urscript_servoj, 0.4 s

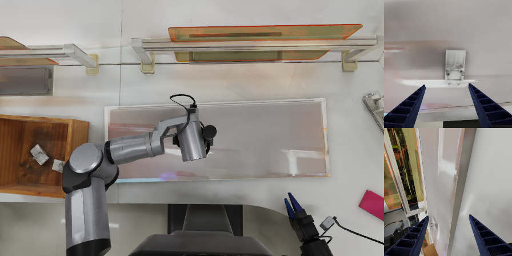R joints 62 -39 2 -104 10 -37 32, 93 -329 89, 84 20 -51, -50 -12 -86, 71. L joints -66 31 -66 -97 65 89 13, 305 31 103, 0 -1 -100, -3 -100 1, 77. Camera 304 3 1011, 6 4 -100, 0 -100 -4
servoj([1.0870, -0.6746, 0.0432, -1.8130, 0.1763, -0.6518, 0.5528]) # right
rq_move(79) # right
servoj([-1.1538, 0.5428, -1.1538, -1.6977, 1.1270, 1.5616, 0.2334]) # left
rq_move(66) # left

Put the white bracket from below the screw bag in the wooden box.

servoj([1.0542, -0.6482, 0.0519, -1.7490, 0.1751, -0.6840, 0.5397]) # right
rq_move(77) # right
servoj([-1.1746, 0.5012, -1.1655, -1.6479, 1.1281, 1.5540, 0.2593]) # left
rq_move(62) # left
